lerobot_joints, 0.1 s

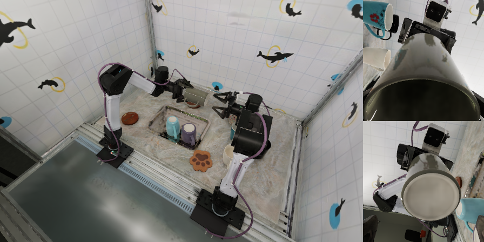R joints 7 108 58 50 -84 81, 376 -92 234, -1 100 -1, 17 0 -98, 96. L joints -14 108 59 46 77 -98, 374 51 228, 1 -100 -1, 19 -1 98, 80. Camera -249 -264 783, 58 34 -74, 51 -86 0
{"right_j1.pos": 6.8, "right_j2.pos": 107.6, "right_j3.pos": 58.0, "right_j4.pos": 50.1, "right_j5.pos": -83.9, "right_j6.pos": 80.8, "right_grip.pos": 100, "left_j1.pos": -14.2, "left_j2.pos": 108.2, "left_j3.pos": 59.0, "left_j4.pos": 46.1, "left_j5.pos": 76.6, "left_j6.pos": -97.6, "left_grip.pos": 84}

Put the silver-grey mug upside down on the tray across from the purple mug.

{"right_j1.pos": 6.8, "right_j2.pos": 107.3, "right_j3.pos": 58.2, "right_j4.pos": 48.6, "right_j5.pos": -83.7, "right_j6.pos": 78.4, "right_grip.pos": 100, "left_j1.pos": -14.2, "left_j2.pos": 108.1, "left_j3.pos": 59.3, "left_j4.pos": 47.9, "left_j5.pos": 76.6, "left_j6.pos": -96.7, "left_grip.pos": 67}
